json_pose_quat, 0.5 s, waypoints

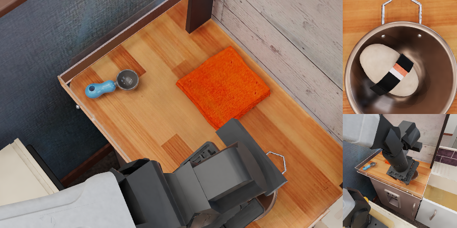R 213 -45 42, 46 -1 -89, -5 -100 -2, 57. Camera 98 -133 758, 23 30 -93, 78 -62 0
{"arm": {"position": [0.213, -0.045, 0.042], "rotation": [0.002, -0.971, 0.024, -0.237], "gripper": 0.057}}

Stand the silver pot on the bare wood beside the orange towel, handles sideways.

{"arm": {"position": [0.220, -0.047, 0.032], "rotation": [-0.005, -0.968, 0.026, -0.250]}}
